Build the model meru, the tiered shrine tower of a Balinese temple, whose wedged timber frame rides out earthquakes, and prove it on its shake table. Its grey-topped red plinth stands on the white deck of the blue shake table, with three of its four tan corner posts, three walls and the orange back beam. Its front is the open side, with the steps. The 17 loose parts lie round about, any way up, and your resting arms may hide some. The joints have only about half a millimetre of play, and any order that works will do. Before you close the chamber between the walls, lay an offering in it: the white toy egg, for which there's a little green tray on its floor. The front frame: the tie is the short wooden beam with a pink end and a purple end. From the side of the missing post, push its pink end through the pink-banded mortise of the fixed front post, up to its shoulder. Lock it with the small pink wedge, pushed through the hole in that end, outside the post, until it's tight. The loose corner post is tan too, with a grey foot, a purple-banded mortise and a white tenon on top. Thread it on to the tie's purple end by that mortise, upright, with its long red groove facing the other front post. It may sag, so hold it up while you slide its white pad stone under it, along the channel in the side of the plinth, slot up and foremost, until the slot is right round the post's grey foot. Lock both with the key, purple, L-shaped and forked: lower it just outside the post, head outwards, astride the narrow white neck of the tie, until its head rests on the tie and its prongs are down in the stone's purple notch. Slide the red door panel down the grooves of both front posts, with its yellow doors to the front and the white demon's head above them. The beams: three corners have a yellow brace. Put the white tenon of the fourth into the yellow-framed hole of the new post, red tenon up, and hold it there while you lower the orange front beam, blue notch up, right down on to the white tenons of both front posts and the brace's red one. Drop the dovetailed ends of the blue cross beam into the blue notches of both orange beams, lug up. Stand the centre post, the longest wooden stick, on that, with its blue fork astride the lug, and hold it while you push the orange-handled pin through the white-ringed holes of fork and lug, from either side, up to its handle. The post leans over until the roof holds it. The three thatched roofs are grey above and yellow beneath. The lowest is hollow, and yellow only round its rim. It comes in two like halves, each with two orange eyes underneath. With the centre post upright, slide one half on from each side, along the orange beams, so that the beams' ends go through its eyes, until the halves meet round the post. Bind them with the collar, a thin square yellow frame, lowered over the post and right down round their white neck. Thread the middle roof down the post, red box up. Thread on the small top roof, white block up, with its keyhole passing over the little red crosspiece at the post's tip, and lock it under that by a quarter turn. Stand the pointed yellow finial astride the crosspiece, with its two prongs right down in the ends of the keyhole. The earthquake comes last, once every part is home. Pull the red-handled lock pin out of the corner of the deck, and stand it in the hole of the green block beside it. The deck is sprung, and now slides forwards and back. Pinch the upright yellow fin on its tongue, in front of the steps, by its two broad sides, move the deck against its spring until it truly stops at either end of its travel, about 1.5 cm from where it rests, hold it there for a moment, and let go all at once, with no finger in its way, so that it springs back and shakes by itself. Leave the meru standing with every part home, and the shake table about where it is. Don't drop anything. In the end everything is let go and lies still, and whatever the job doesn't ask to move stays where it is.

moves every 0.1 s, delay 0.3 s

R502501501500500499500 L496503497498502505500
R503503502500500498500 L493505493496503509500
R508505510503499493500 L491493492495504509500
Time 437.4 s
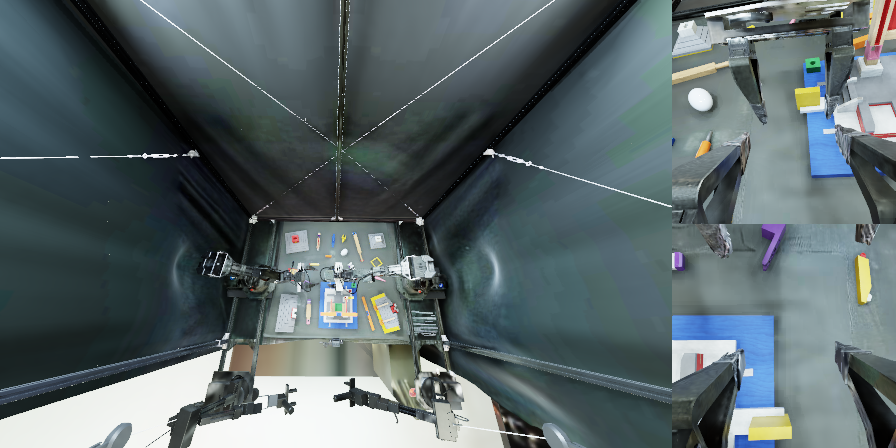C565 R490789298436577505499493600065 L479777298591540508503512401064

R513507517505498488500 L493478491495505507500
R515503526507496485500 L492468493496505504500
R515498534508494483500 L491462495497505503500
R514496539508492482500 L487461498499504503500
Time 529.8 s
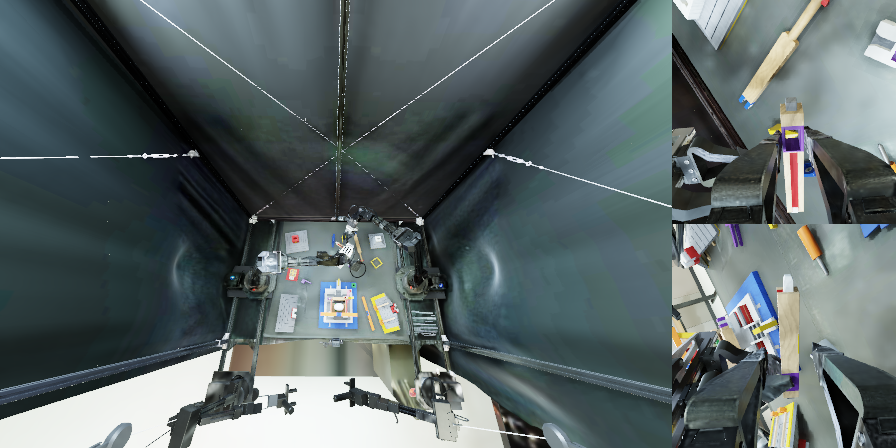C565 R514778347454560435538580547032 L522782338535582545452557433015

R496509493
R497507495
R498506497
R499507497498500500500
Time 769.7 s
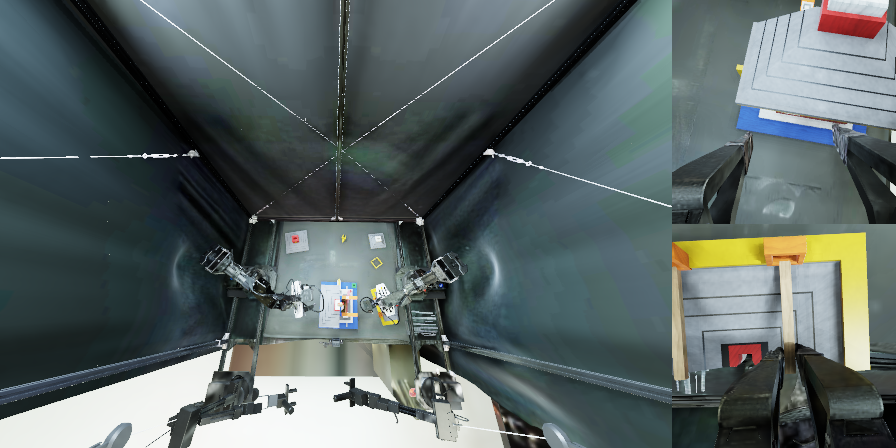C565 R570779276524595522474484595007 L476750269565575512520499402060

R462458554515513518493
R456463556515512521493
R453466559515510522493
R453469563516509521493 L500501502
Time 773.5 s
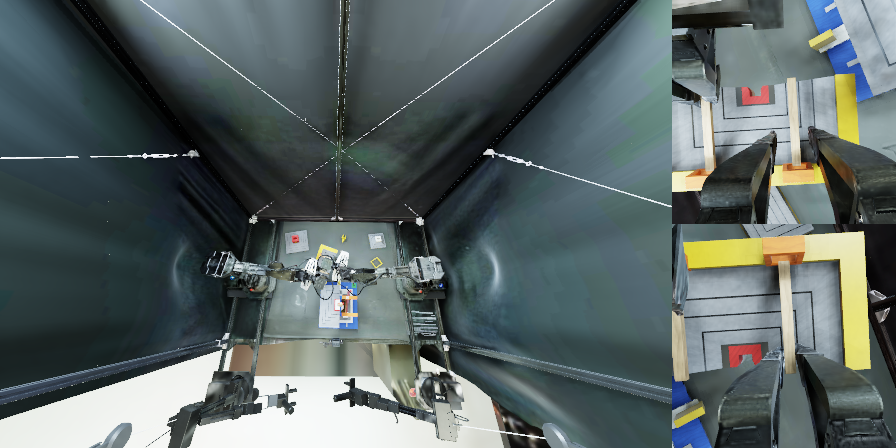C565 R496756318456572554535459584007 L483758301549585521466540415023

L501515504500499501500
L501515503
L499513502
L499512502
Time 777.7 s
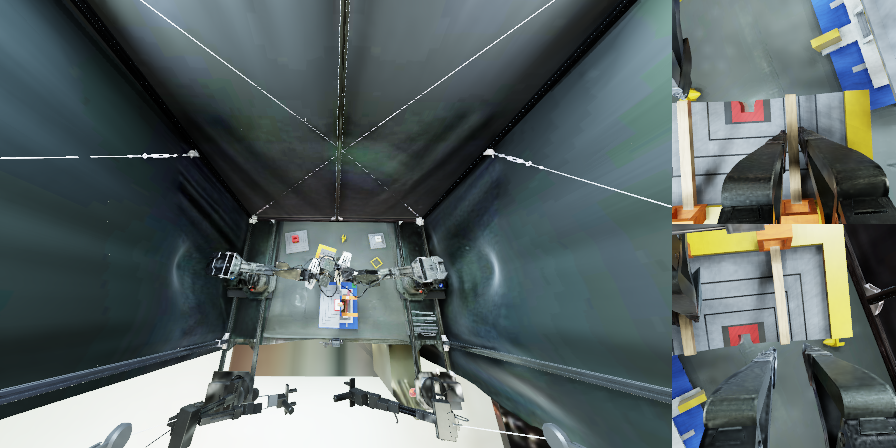C565 R500752315458572555536458583032 L484768305546586520474535410008

R519488513507503496505 L482515509480471498493
R522490517508503494500 L493506507479471494493
R524494520511502491500 L501498507479471490493
R525496522513502488500 L506495507479471489493
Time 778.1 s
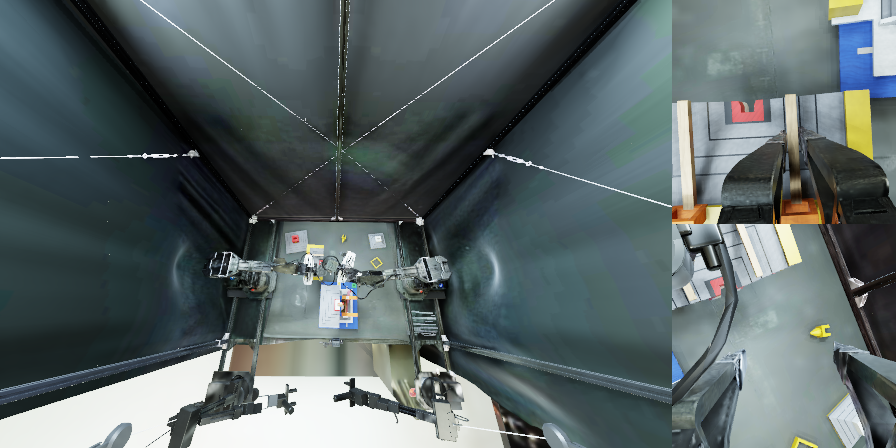C565 R505746317460570559538454580063 L475775309539591515507513401008

R520501521515500486500 L508492509479470489493
R515504519515498485500 L509490510479471489493
R509505512510498490500 L510488512479471488493
R504506506505500494500 L510486514479471488493
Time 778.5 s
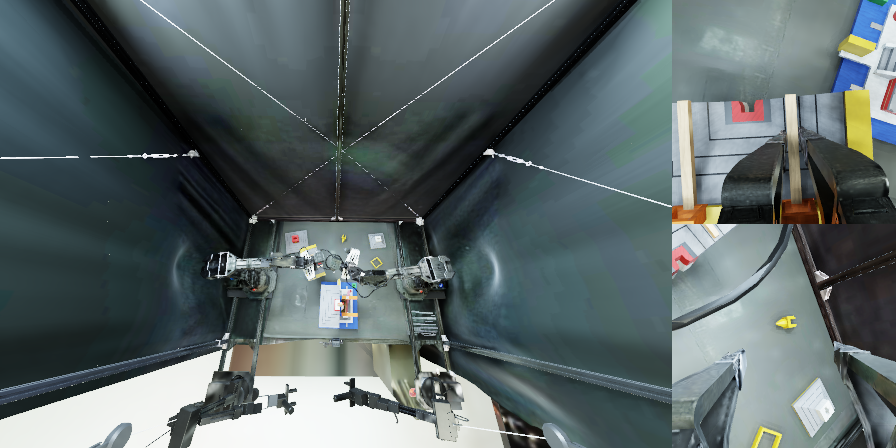C565 R512743323469565569532439572063 L477773311548588508542485411008

R502507503502500496500 L510485517479471488493
R501507503501500497500 L510483518479472487493
R501507502 L510481521479472487493
R501507502 L510480522479472486493
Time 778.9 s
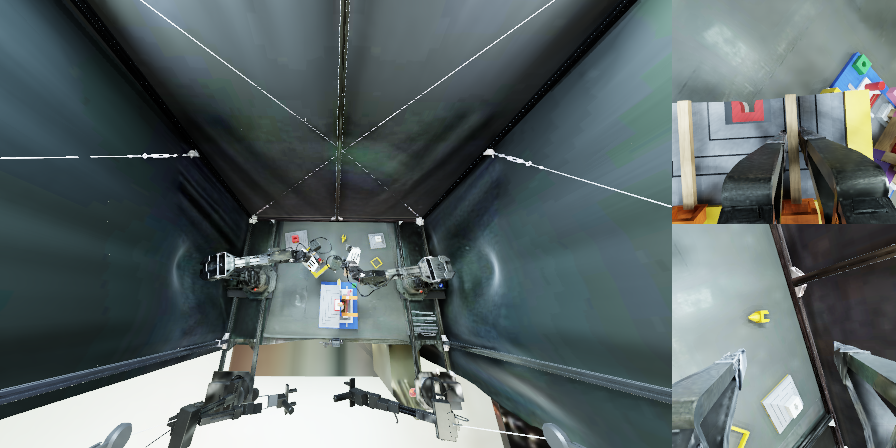C565 R514742326472562574527431568063 L481768316558581505566456439008

R501507502 L508479524479472486493
R500505501 L508477526479472485493
R500504501 L508476526479473485493
L509476525478474485493
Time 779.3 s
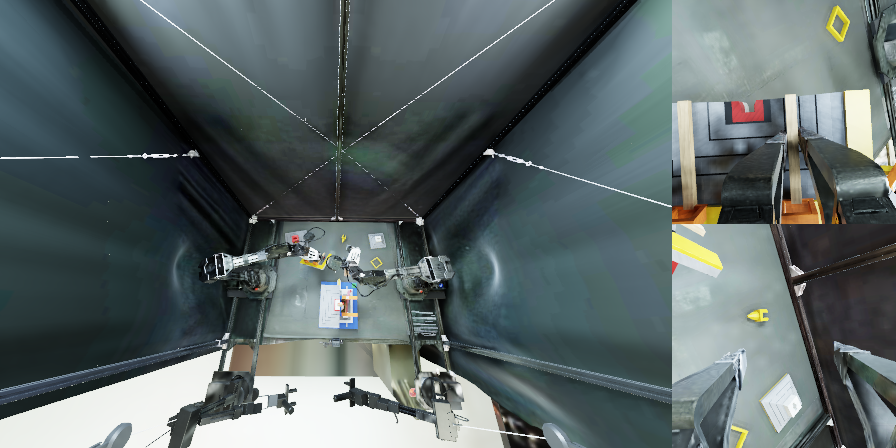C565 R514743326472562574526431567063 L485761323569572508571433479008

L516473521477477485493
L522472518475478484493
L529472517474480484493
L533474518473481484493
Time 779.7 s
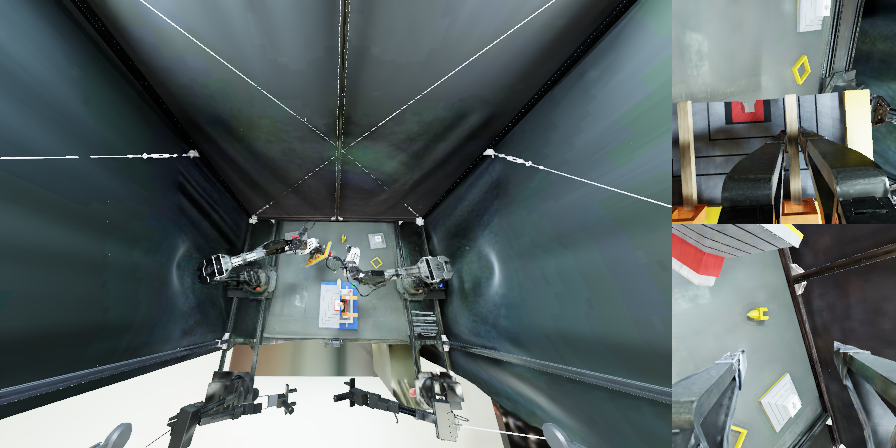C565 R514744326473562574525430567063 L488752332578561514558421521008

L531478516475484487493
L527482515477487488493
L517490510486493493493
L509496506494496497493
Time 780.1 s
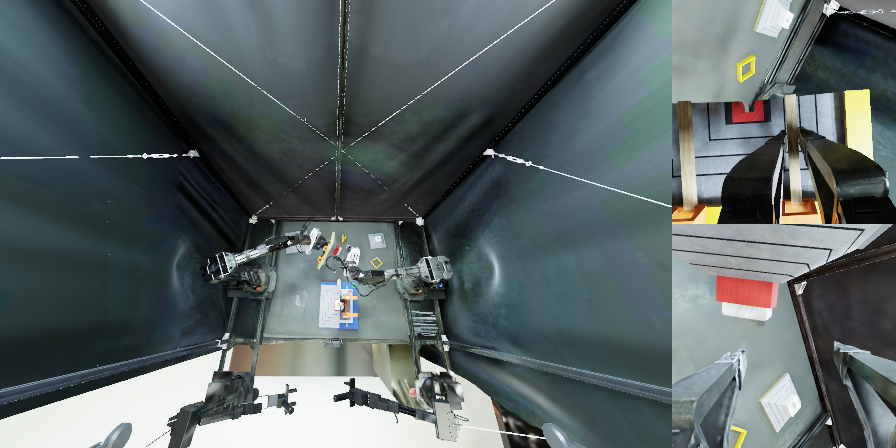C565 R514744326473562574525430567063 L498742338585550516533425558008

L504499503
L503500501
L503501501
L502501501
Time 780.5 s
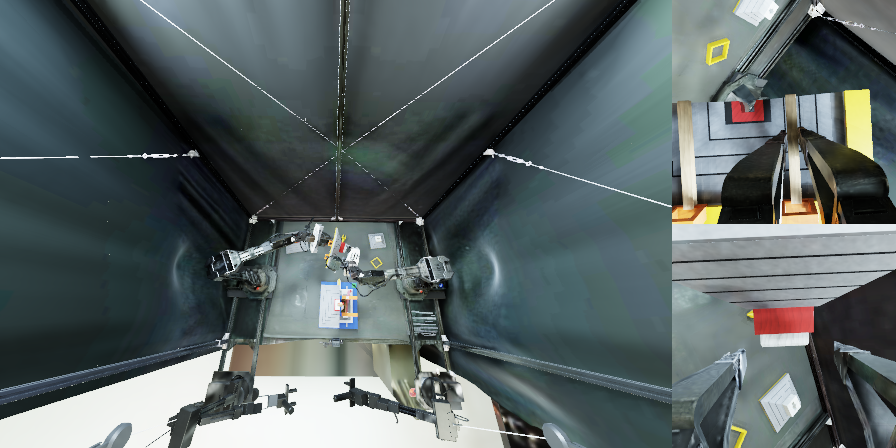C565 R514744326473562574525430567063 L502739340587546517524430568008

hold
hold
hold
hold
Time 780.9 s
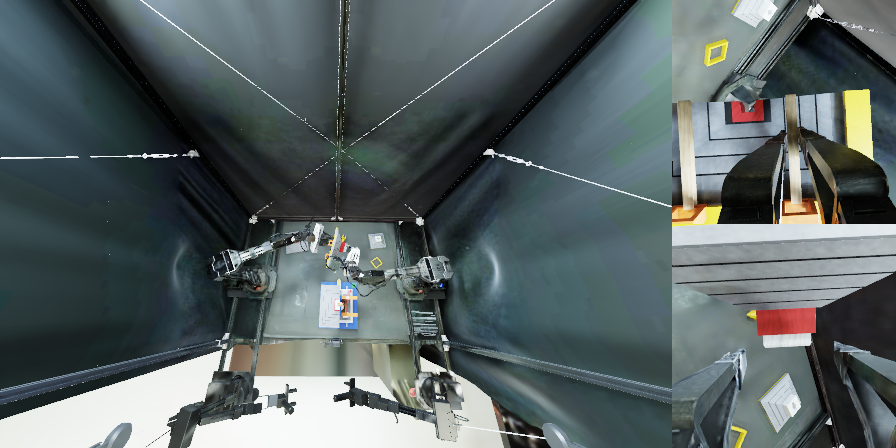C565 R514744326473562574525430567063 L502740341587546517524430568008

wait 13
R499502503
R498502505
R496505508500500501500
R496507510
R497508512
R496509511
R497508511
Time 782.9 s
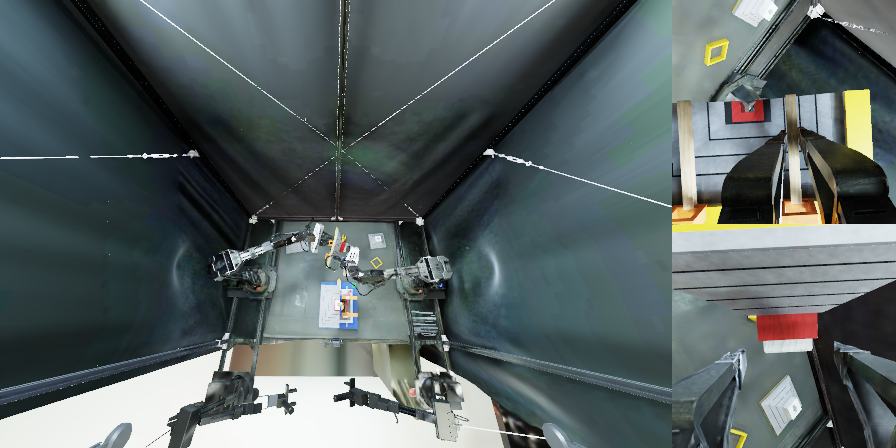C565 R513745328472562574525431567063 L502740341587546516524431568008

R497507510
R498505508500499501500
R498505508
R499505508
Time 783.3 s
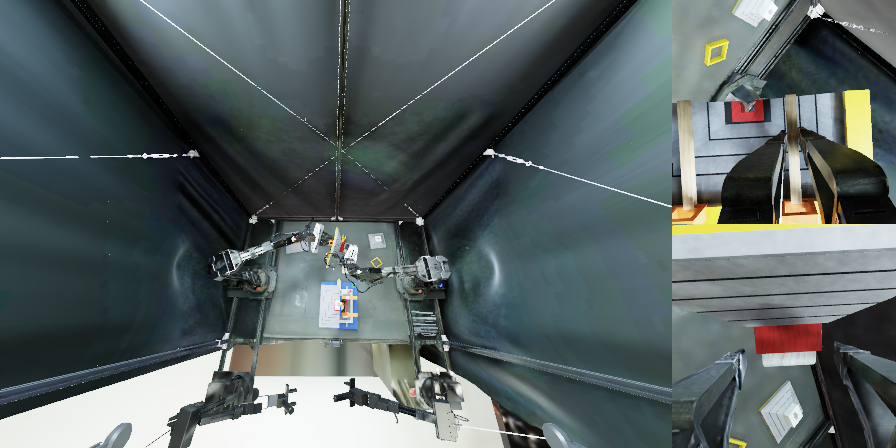C565 R512748331472561574525430567063 L502740341587546516524431568008

R499503507
R499504505
R499504505500501499500
R500503504
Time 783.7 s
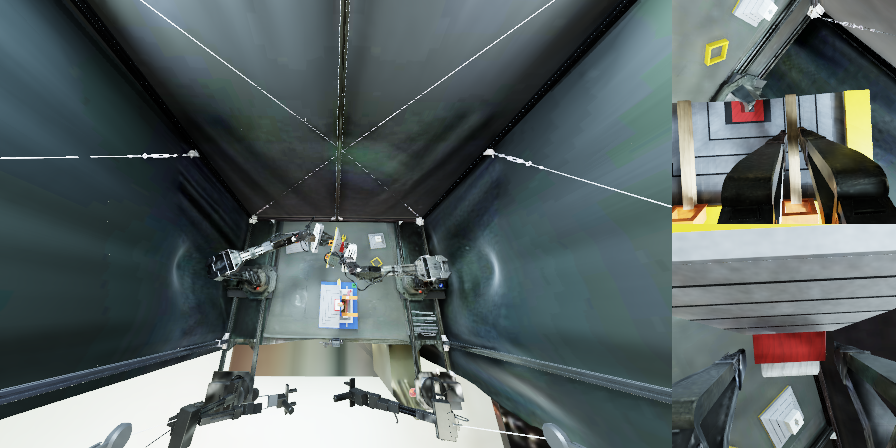C565 R512750333471561574525431568063 L502740341587546516524431568008

R500501503
R500499502
R500498502
R500498502
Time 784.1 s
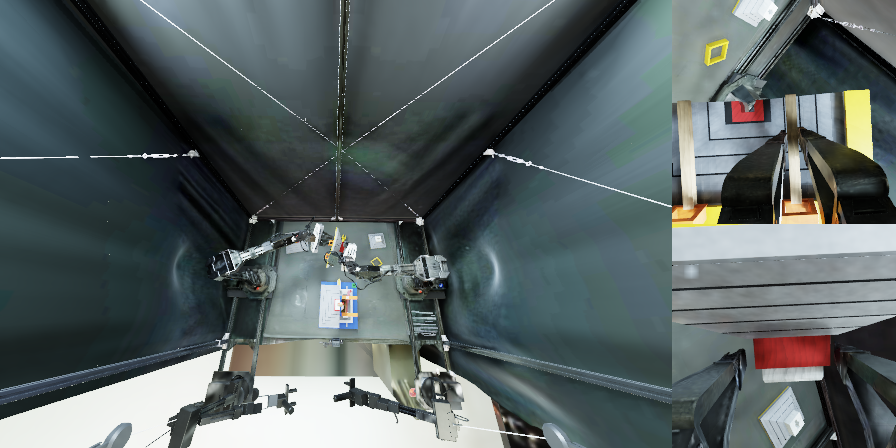C565 R512751334472562574525431567063 L502740341587546516524431568008

R500498502
R500498501500500500474
R499498501500500500474
R499498500500500500485
R499500500500500500487
R499499500500500501487
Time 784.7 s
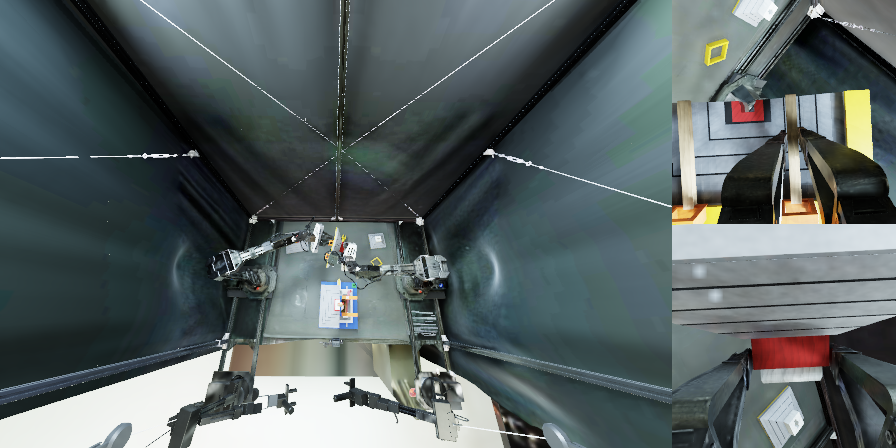C565 R512751334473562574525430567052 L502740341587546516524431568008

R499499500501499500487
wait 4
L500501499499500500514
L500501499499500500512
L500500499500500500508
hold
hold
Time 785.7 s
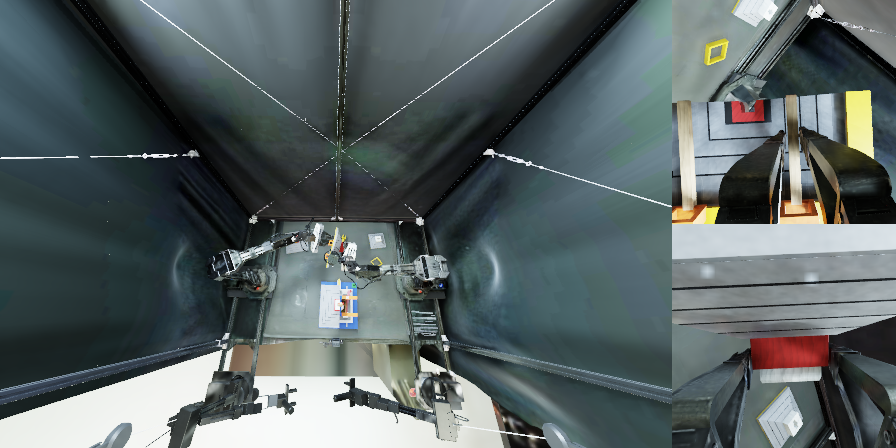C565 R511751335472561574525430567052 L502740341587546516524431568018

hold
R501502499
hold
L499500499
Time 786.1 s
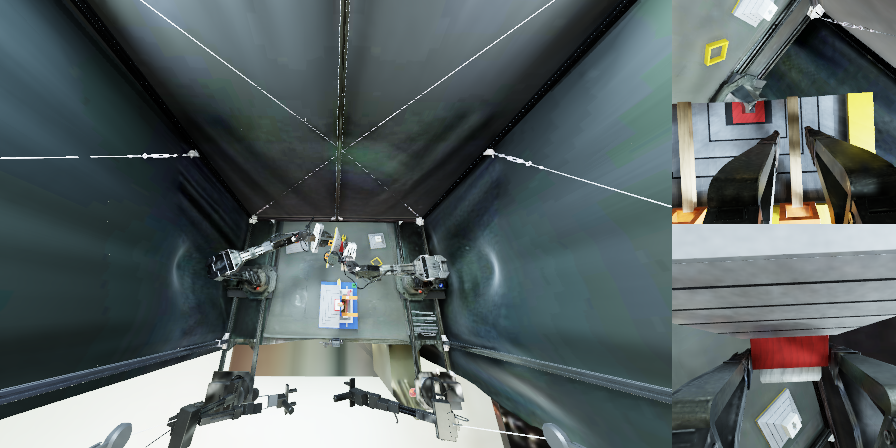C565 R511751335472561574525430567052 L502740341587546517524431568018

L498500499
L493498499499501500500
R501501499 L488496497
R505498491502496496490 L481494497
R508495482504491492490 L477493498500500502500
R515488470508483486490 L477491499501501502500
R522481462510478482490 L479490499503502502500
R528479461513475480490 L484491503505503503500
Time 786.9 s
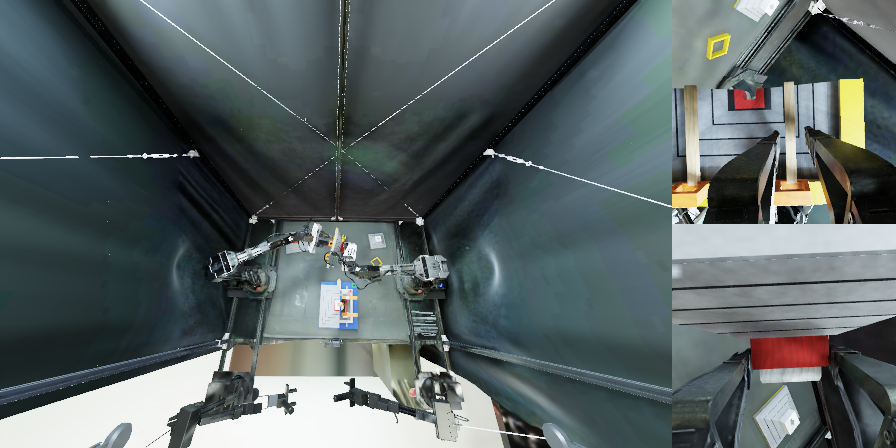C565 R513752333473561574518427566052 L498737339587546515525431568018

R532479463514474480490 L488492505507504504500
R534481467515474480490 L491490508509505505500
R536482471515474480490 L493486510511505504500
R532486474516473481490 L492484512513506505500
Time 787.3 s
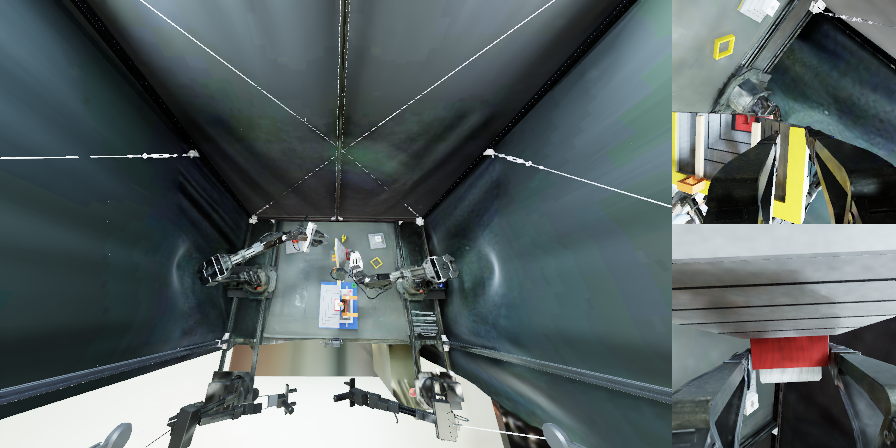C565 R522746320466558574479419554052 L492734339586549514529430565018

R526489477516472483490 L491485513513506506500
R513493479516470487490 L491483510516509507500
R503495480516469489490 L492483508519511507500
R494497479518468491490 L496487497523516508500
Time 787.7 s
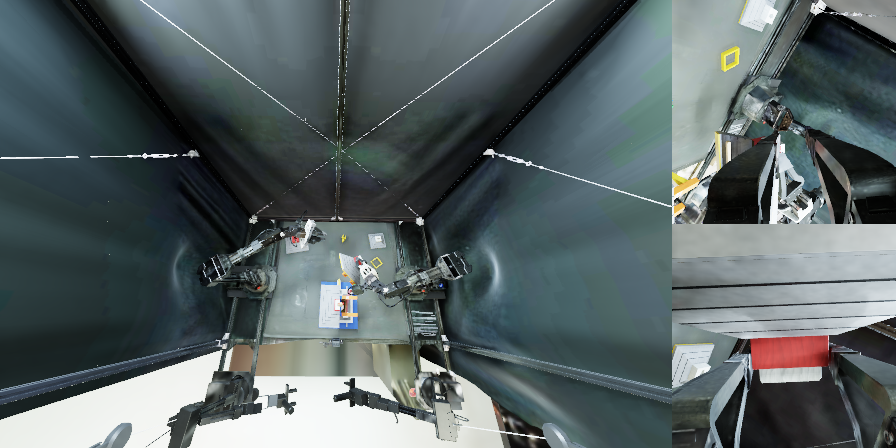C565 R533741310455554571444421525052 L490729342584552514538424552018

R491498477519468492490 L499488489526519508500
R490499475520468493490 L501491481527523509500
R491499473520468493490 L501490475528525508500
R494501471522468494490 L500490475528525508500
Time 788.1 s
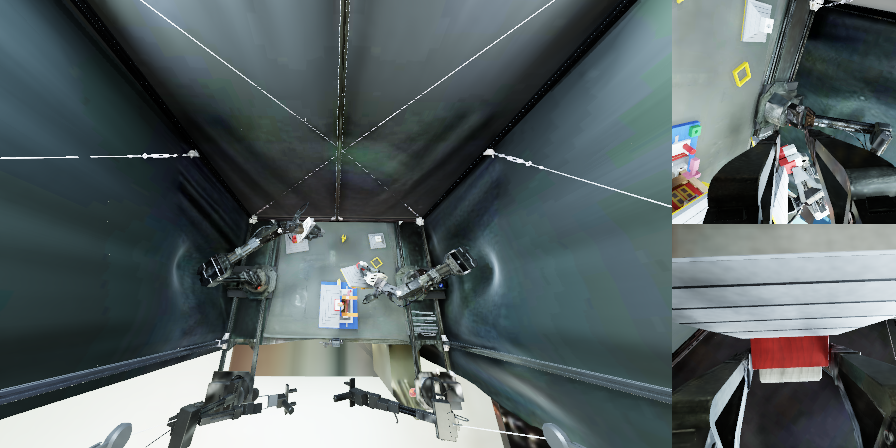C565 R533739303435547560433428484052 L488725342581557515553418523018

R496502469522469495490 L499489477529525508500
R497504467523470495490 L498488477529525507500
R497505466523471495490 L497489478529525507500
R491505463522473496490 L495488481529525506500
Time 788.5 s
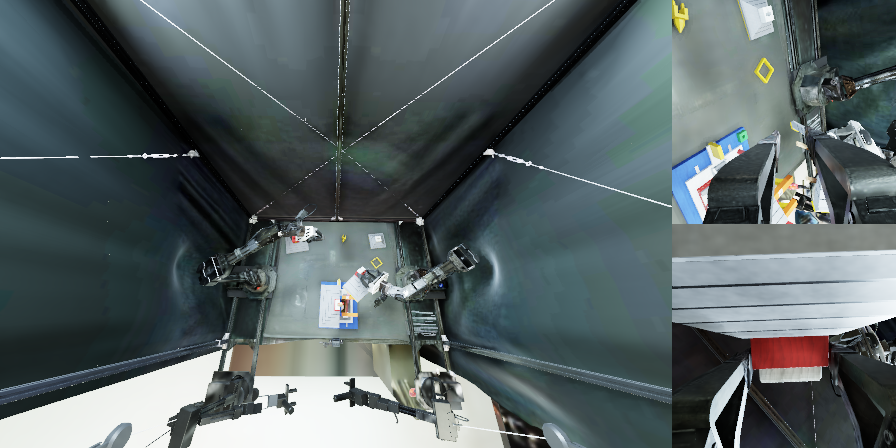C565 R532739294418539542442442442052 L488722333578562510562425477018

R486504459522475497490 L495487481529525506500
R479506454521476497490 L494487483528524506500
R475509451521478497490 L494487482528525506500
R474509452520480497490 L494486484529525506500
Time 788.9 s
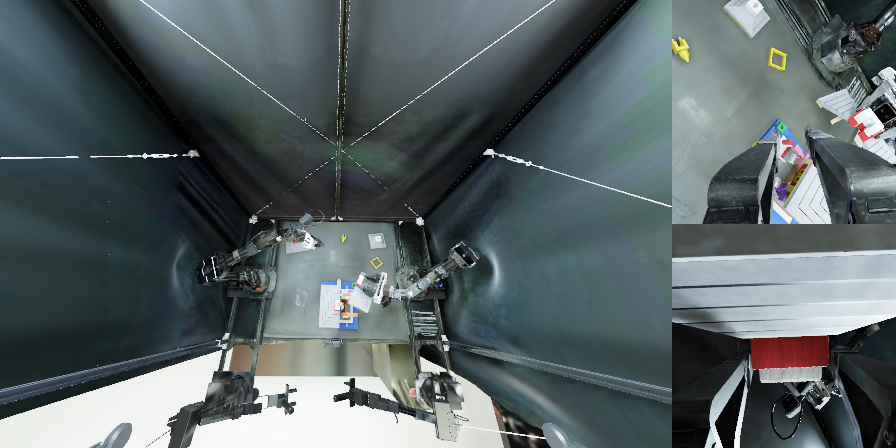C565 R529739283409533523465464414052 L487719325575565508554446435018

R475507453518481498490 L493485484529525505500
R479507461516485499490 L492485486528524505500
R482508467514488499490 L492485486528524506500
R488504480509492500490 L497488480522525506500
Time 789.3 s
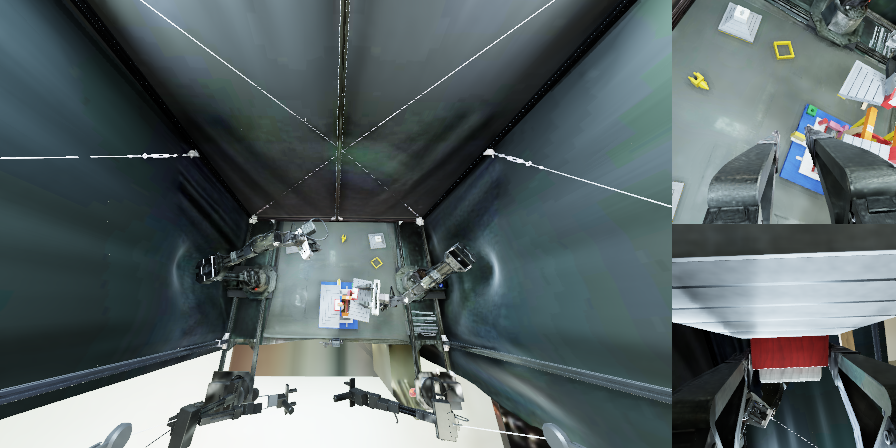C565 R522743267406533508487487402052 L484716320572569509532478408018

R494501489504496500490 L502494473517527506500
R496499495 L511503460507529506500
R496499496 L518512450499530508500
R497499496 L520514441494531508500
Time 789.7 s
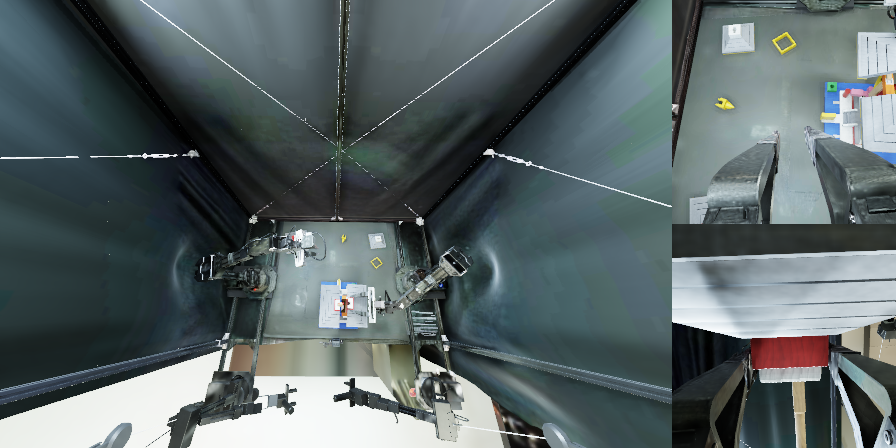C565 R519746260406534501498498400052 L482711313570571507501509400018

R497498496 L520513438492532506500
R498499497 L518509443490528504500
R499498498 L516506449490525502500
L511503468493515501500
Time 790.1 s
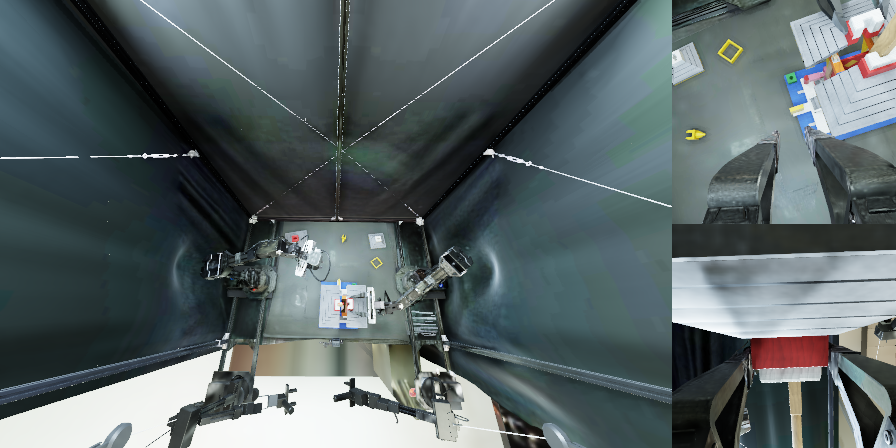C565 R518746260406534501498498400052 L488715294561577480463505407018

L505501484496507500500
L502499495
L501499497
L501499498
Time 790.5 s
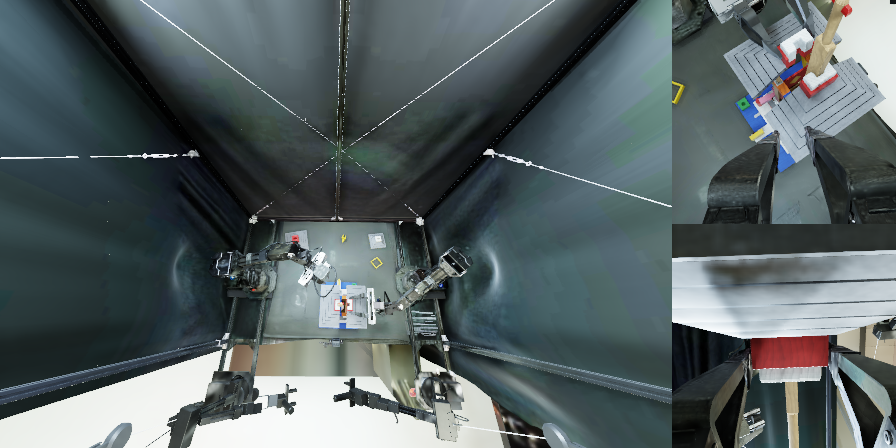C565 R518745259406533501498499400052 L492717282554575462445497417018

hold
hold
hold
hold
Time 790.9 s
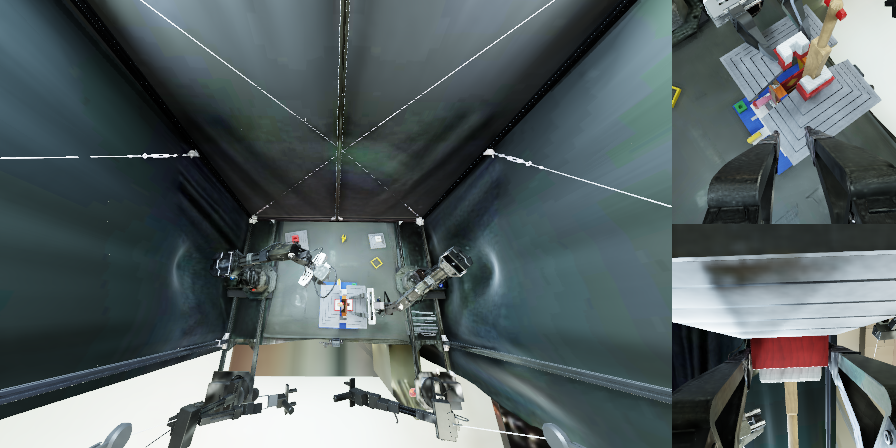C565 R518745259406533501498499400052 L492717282554575461444496417018

hold
R496502501
R493504502
R491503503
R491504504
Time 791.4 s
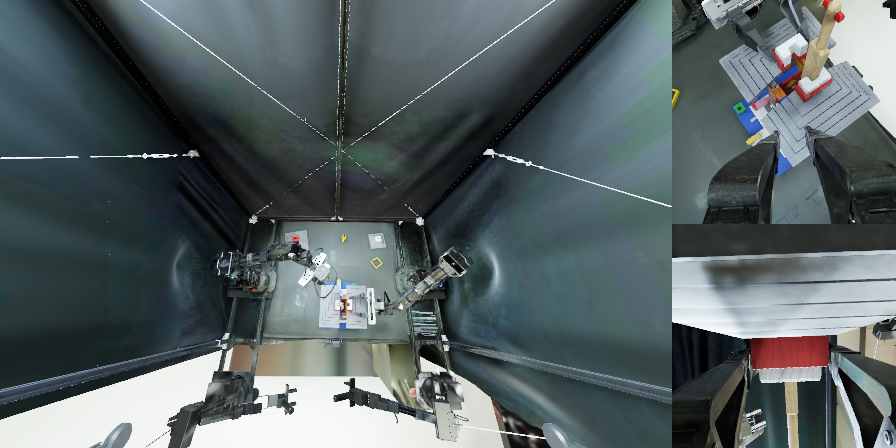C565 R518745259406533501498499400052 L493717281554575460444496417018

R491503503
R491504503501501500490
R492504502
R495502503
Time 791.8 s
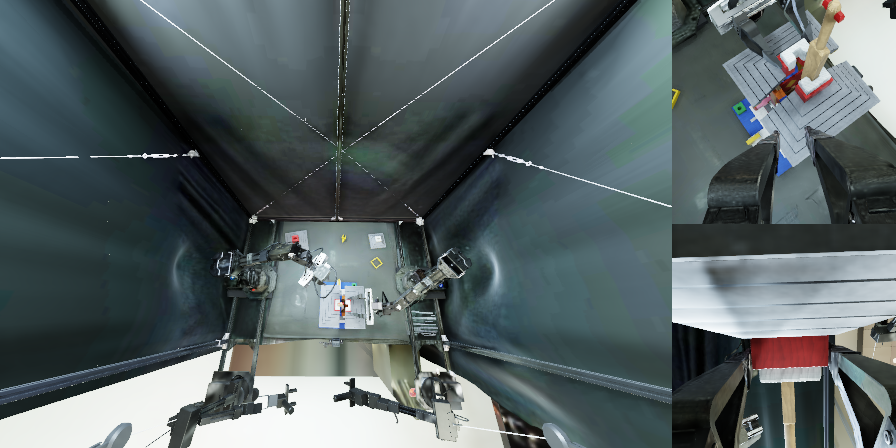C565 R515747258406534500499499400052 L493717281554575460444496417018

R497500503
R498499504
R498500504
R498500504
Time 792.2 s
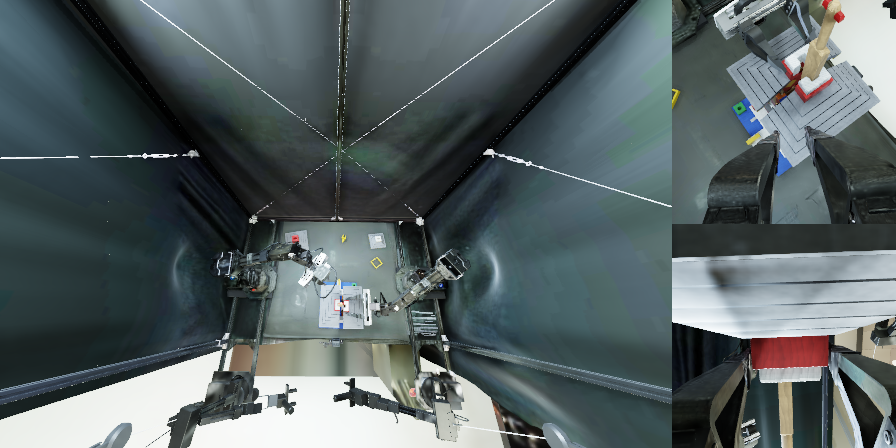C565 R514748258406534501499500400052 L493717281553575460444496417018

R499500504
R499500504
hold
hold
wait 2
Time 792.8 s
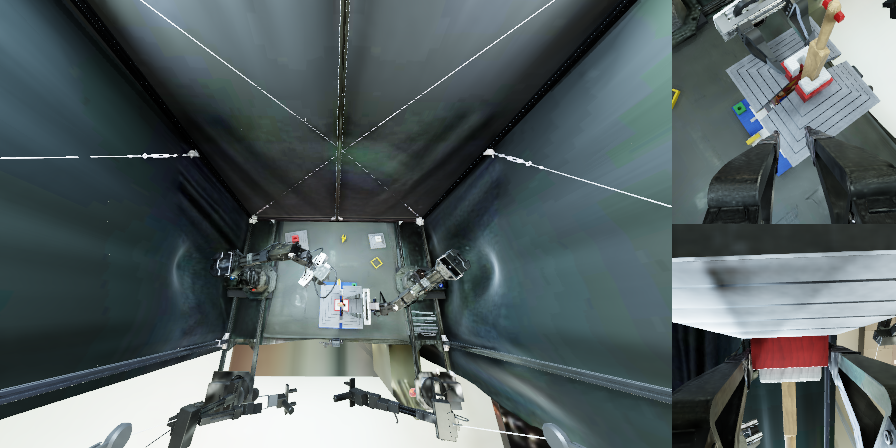C565 R513747259406533501498500400052 L493717281554575460444496417018

hold
R499500500
R498501501
R497500501
R495500500
R495500499
R495499499
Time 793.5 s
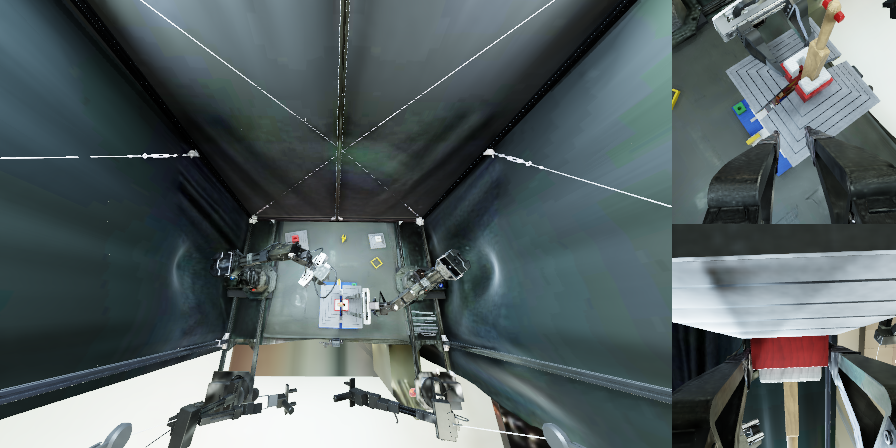C565 R513748259406533502498500400052 L493717281554575460444496417018

R496499499
R497500500
hold
hold
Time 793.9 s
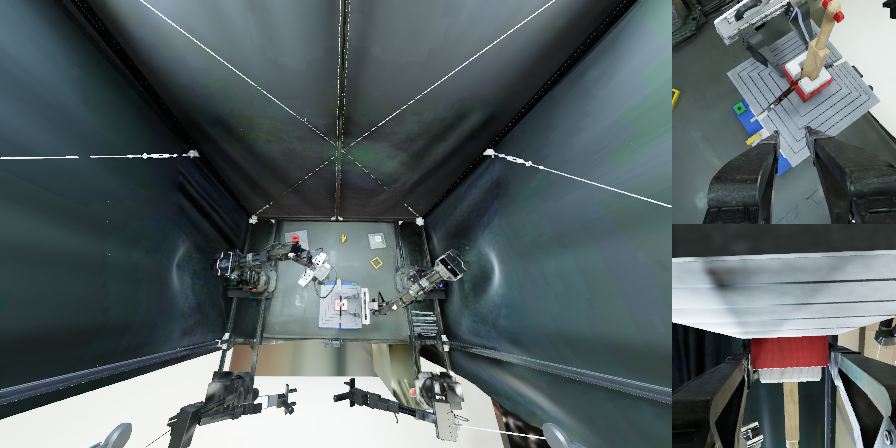C565 R511748259406534501498500400052 L493717281554575460444496417018

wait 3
R498499500
R497499500
R495500500
R494500500
R496499500
R498499500
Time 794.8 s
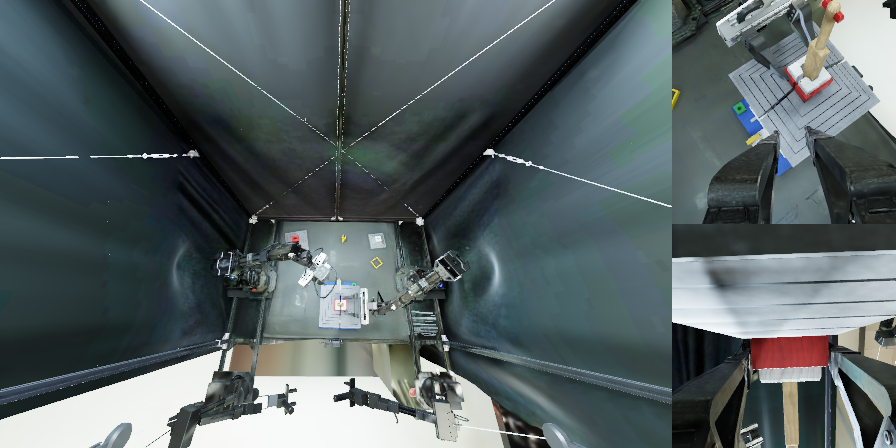C565 R510748259406534501499500400052 L493717281554575460444496417018

hold
hold
hold
R500500500500500500514 L502514508501505501500
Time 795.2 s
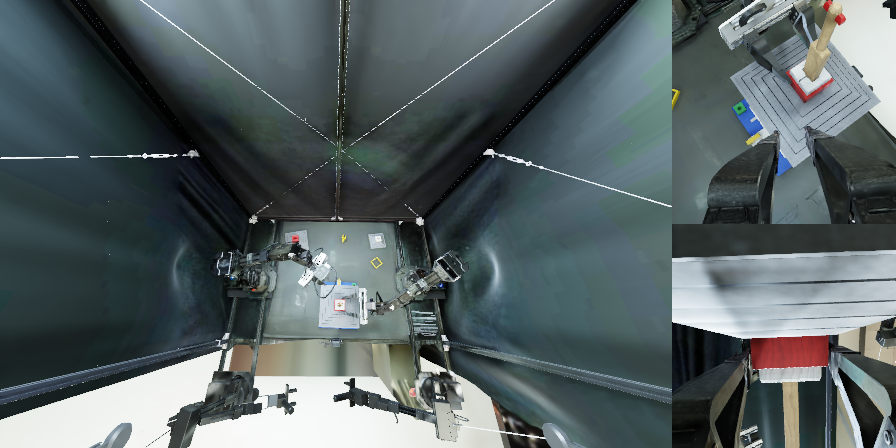C565 R509748259406534501498500400052 L493717281554575460444496417018

R500500500500500500513 L504528514502510502500
R500499500501500500510 L506551522500516504500
L506568525498520505500
R504500499 L502573524493521503500
R507498499 L499572521489520502500
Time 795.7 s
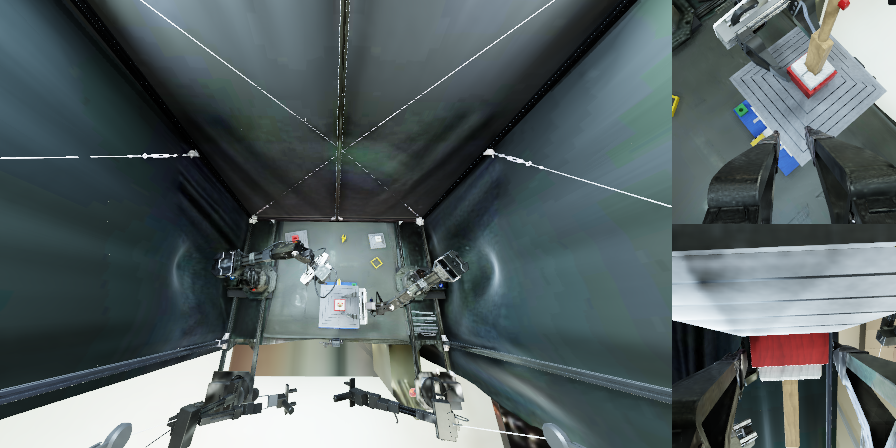C565 R509747259406533501498500400063 L494724285548576456433499426018

R515496499 L496562518486516499500
R523493497 L494553515485513497500
R526489503496503501500 L493543513486509495500
R526486512491507502500 L492537512487506494500
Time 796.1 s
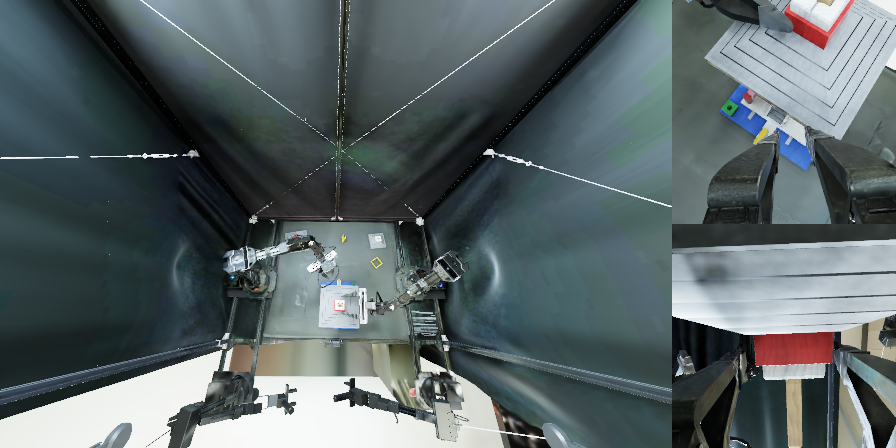C565 R510746260406533503497500400063 L495749293534571439416494447018

R523479524481513504500 L493531509487504495500
R520473533473517505500 L493527506488502496500
R520470537468519507500 L494517502491500498500
R520468541465520508500 L495507499495500500500
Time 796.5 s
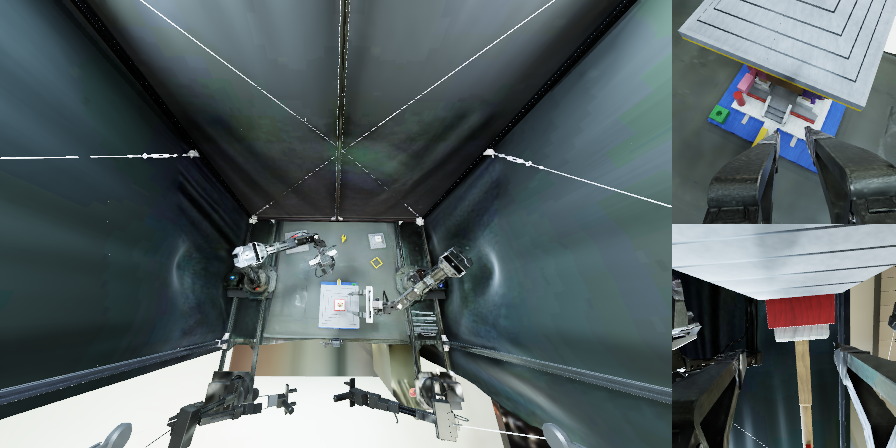C565 R517739264405530508488488401063 L494763298533559426410496457018

R520470543463522509500 L495501497
R520473542462522510500 L495501498
R514486539462524509500 L496500498
R508497536463525508500 L496500498
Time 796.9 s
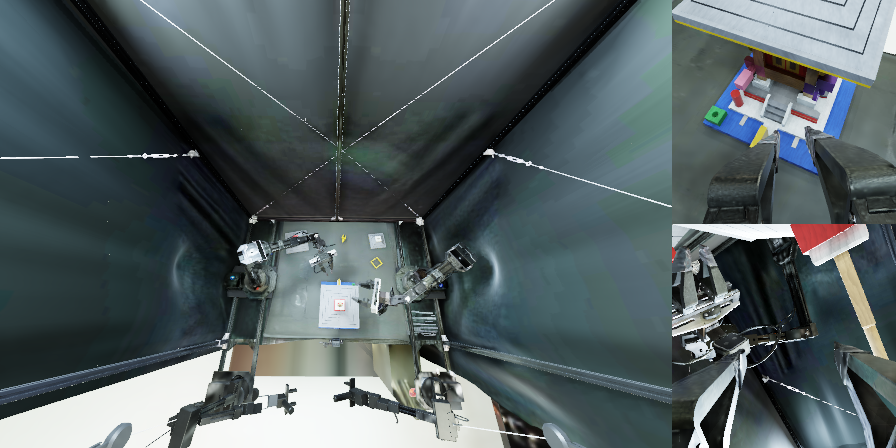C565 R523728278406527519469448421063 L494767299534554423410496458018

R503508533465527507500 L497500499
R499514531466528506500 L498500500
R498518529468528507500
R499520528469529508500
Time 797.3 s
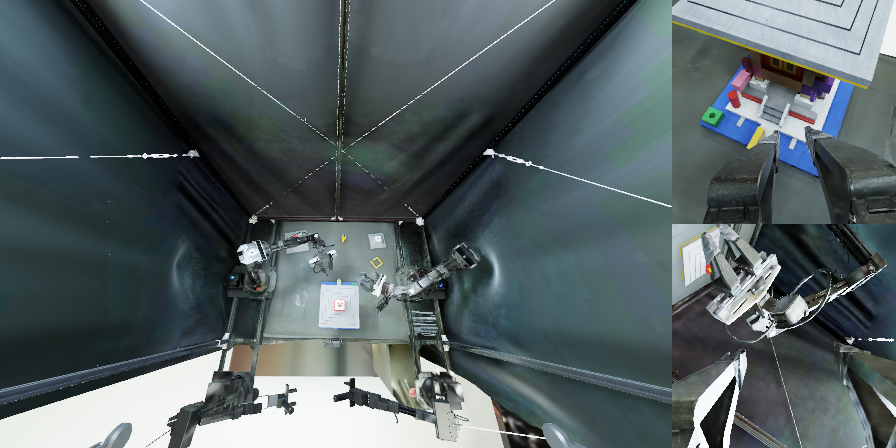C565 R527725292412530536457416466063 L493767298533553422409494458018

R501521527471530509500
R502520526472531510500
R503520525473532511500
R504520524474532512500
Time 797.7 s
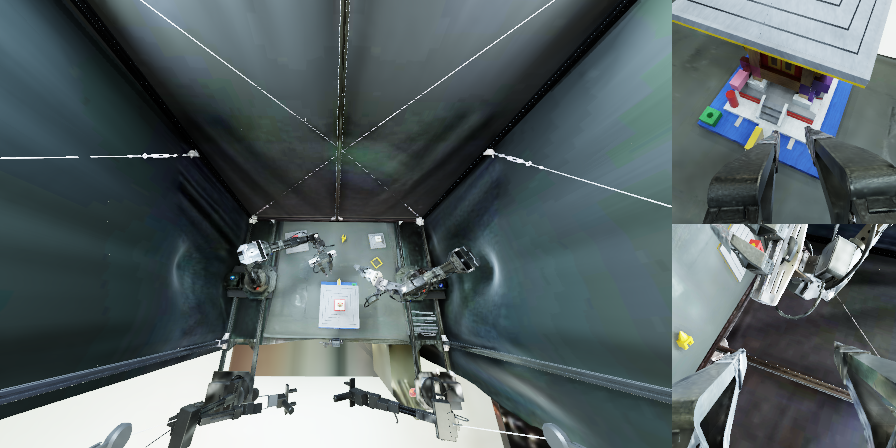C565 R527731302425540553463409517063 L493767298533553422409494458018

R506520523476533514500
R507521523477534514500
R508520522479535515500
R509519521480536516500
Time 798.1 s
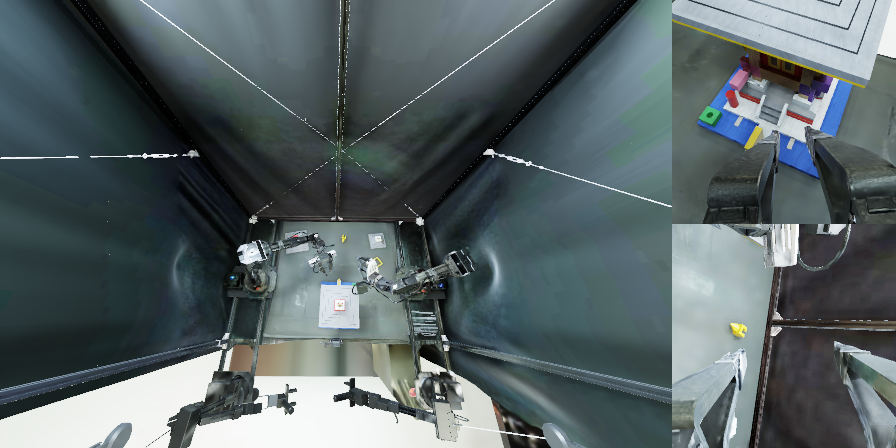C565 R528737312443550565493418556063 L493767298533553422409494458018

R510519519483536517500
R511518519484537517500
R512518518486537517500
R513518517487538517500
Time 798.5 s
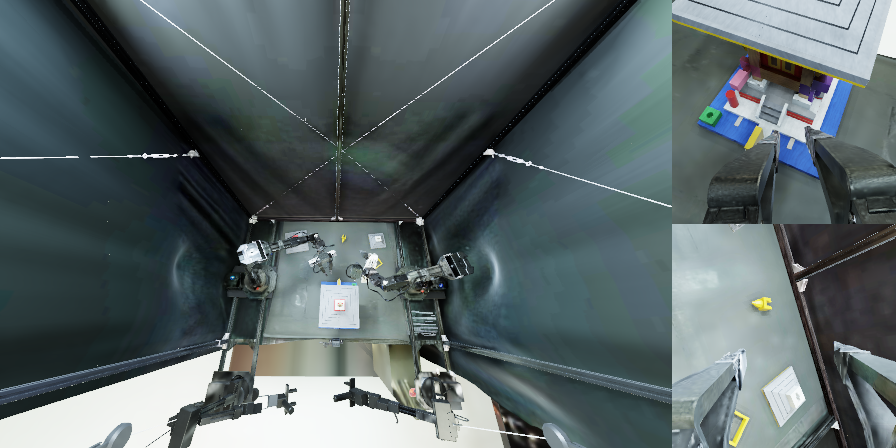C565 R532744320464558573538437568063 L493767298533553422409494458018

R513517515490538517500
R513517515492539516500
R514517514494539516500
R515517513495540516500
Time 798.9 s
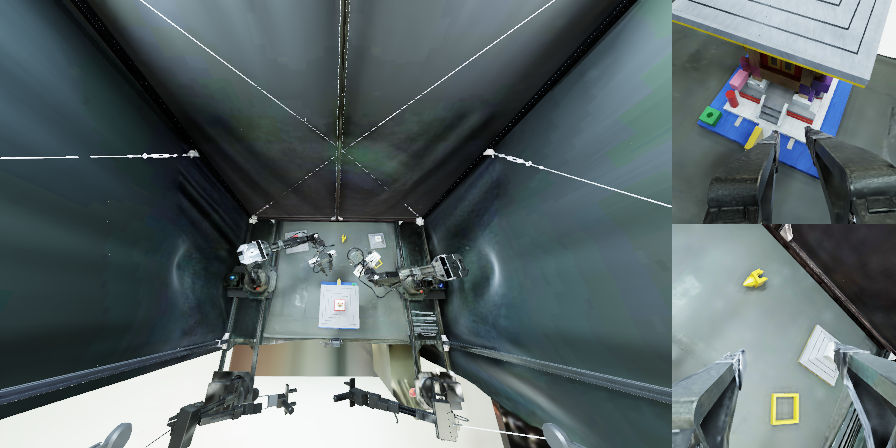C565 R536750326486565575578461548063 L493767298533553422409494458018

R513519510496539516500
R511523507497538515500
R513539500499537512500
R515553494499537509500
